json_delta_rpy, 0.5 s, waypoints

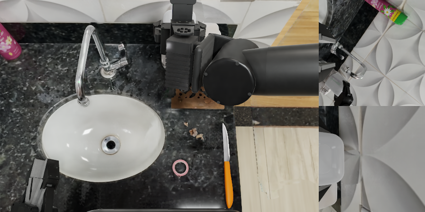R 553 -39 193, 77 -3 -64, -3 -100 2, 74. L 227 235 173, 99 -11 2, -10 -79 60, 35. Camera 157 2 757, 33 0 -94, 1 -100 0

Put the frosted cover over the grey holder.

{"right": {"position": {"x": 9.6, "y": 0.2, "z": -3.2}, "rotation": {"roll": 0.0, "pitch": -0.1, "yaw": -0.1}, "grip": 0.31}, "left": {"position": {"x": 0.0, "y": -0.2, "z": -0.2}, "grip": 0.34}}
